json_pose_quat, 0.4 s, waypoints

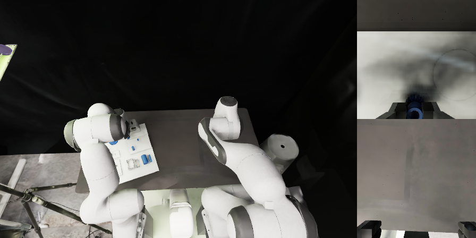R 331 -251 311, 1 -1 -100, 2 -100 1, 78. L 510 302 28, 0 0 -100, 28 -96 0, 14. Camera -178 -7 1208, 57 -4 -82, -6 -100 1
{"right": {"position": [0.331, -0.251, 0.311], "rotation": [0.003, 1.000, 0.009, 0.004], "gripper": 0.078}, "left": {"position": [0.510, 0.302, 0.028], "rotation": [0.000, 0.990, 0.141, 0.001], "gripper": 0.014}}

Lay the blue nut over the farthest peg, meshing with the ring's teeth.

{"left": {"position": [0.515, 0.324, 0.068], "rotation": [0.000, 0.990, 0.138, 0.001], "gripper": 0.009}}
